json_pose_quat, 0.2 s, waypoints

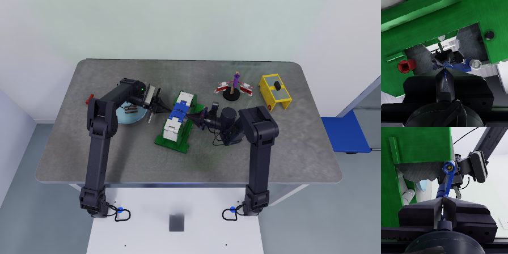R 389 -48 120, 33 94 1, 3 -2 100, 0. L 415 38 117, -24 -94 -25, 88 -32 34, 0. Camera -166 -34 928, 52 -2 -85, -1 -100 2
{"right": {"position": [0.389, -0.048, 0.120], "rotation": [0.105, 0.131, 0.693, 0.701], "gripper": 0.000}, "left": {"position": [0.415, 0.038, 0.117], "rotation": [0.456, 0.701, 0.363, -0.410], "gripper": 0.000}}

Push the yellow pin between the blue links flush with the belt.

{"right": {"position": [0.387, -0.052, 0.119], "rotation": [0.105, 0.136, 0.693, 0.700]}, "left": {"position": [0.416, 0.039, 0.119], "rotation": [0.462, 0.696, 0.359, -0.416]}}
